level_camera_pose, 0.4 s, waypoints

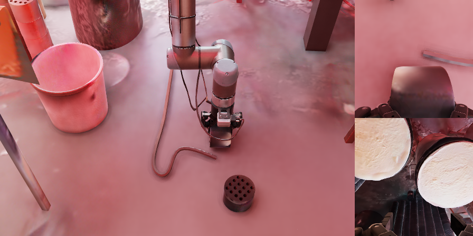R 709 46 1810, 5 89 46, -99 0 11, 88. L 129 1140 892, 0 100 1, -100 0 5, 74. Camera 1205, -2 76 64, 100 2 0
R677511702505589546401500511088 L532785473500600501400500505074

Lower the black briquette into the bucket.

L532774472500600501400500505033
